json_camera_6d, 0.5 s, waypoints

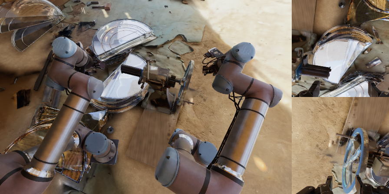R 360 -134 870, 0 10 100, -100 -7 1, 46. L -291 -166 868, 4 5 100, -100 -9 4, 87. Camera 1357, 2 -50 -87
{"right": {"position": [0.360, -0.134, 0.870], "rotation": [-0.072, 0.993, -0.097, -0.997, -0.072, 0.010], "gripper": 0.046}, "left": {"position": [-0.291, -0.166, 0.868], "rotation": [-0.091, 0.995, -0.045, -0.995, -0.090, 0.040], "gripper": 0.087}}

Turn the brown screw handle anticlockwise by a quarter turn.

{"right": {"position": [0.186, -0.171, 0.921], "rotation": [-0.039, 0.975, -0.220, -0.999, -0.039, 0.006], "gripper": 0.044}, "left": {"position": [-0.291, -0.166, 0.868], "rotation": [-0.091, 0.995, -0.045, -0.995, -0.089, 0.040], "gripper": 0.087}}
